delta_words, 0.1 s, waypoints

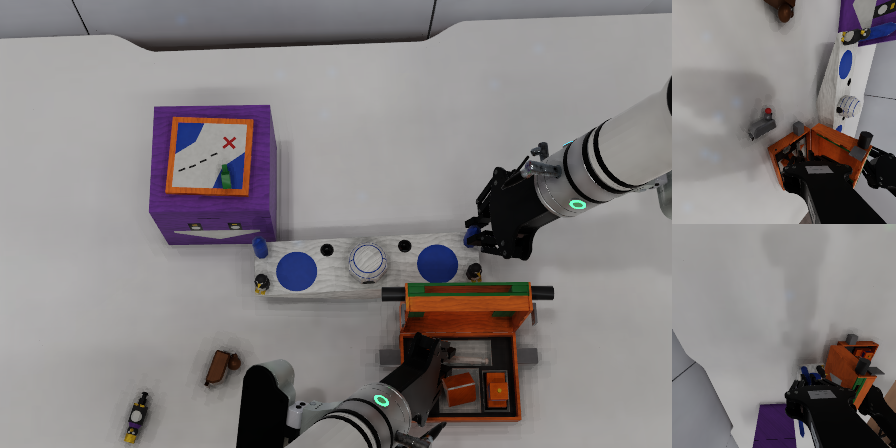R 141 854 273, -42 91 -2, 5 -1 -100, 13. L 106 896 150, 47 76 44, 14 -56 82, 16. Camera 931, 0 95 31, 100 0 0

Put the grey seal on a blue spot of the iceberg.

R right 1 tipaway 0 close 13 L left 10 up 49 near 12 tipnear 6 ccw 1 tipright 5 open 37
